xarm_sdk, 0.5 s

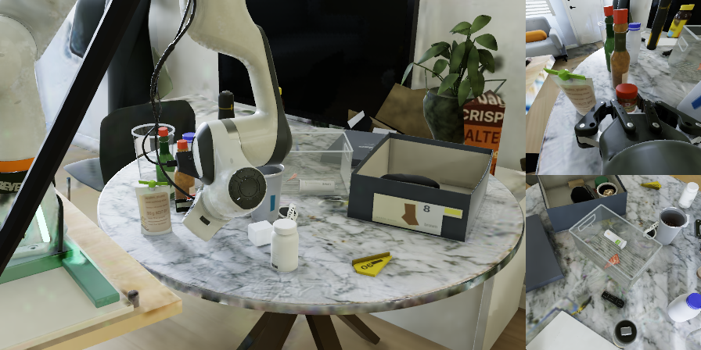R 357 11 44, 19 86 -48, 97 -25 -6, 44. Camera -216 -1016 596, 55 75 -38, 81 -59 0
arm.set_servo_cartesian([357.5, 10.6, 44.1, -172.3, -61.3, 68.7])
arm.set_gripper_position(426)

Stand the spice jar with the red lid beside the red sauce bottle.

arm.set_servo_cartesian([371.2, 6.4, 30.4, -173.6, -62.3, 68.4])
arm.set_gripper_position(40)
